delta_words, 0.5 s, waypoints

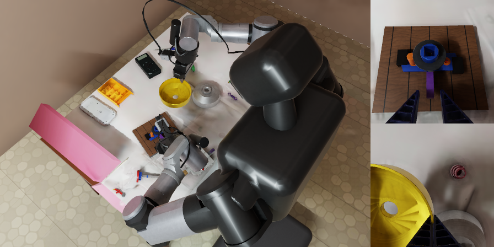R -21 1042 827, -18 98 3, 43 6 90, 3. L -96 1103 569, -39 71 59, 83 -2 56, 29. Camera 1153, -1 86 50, 100 1 0

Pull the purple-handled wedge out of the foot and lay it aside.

R right 0 tipaway 0 close 3 L left 1 down 12 away 1 tipaway 0 close 1
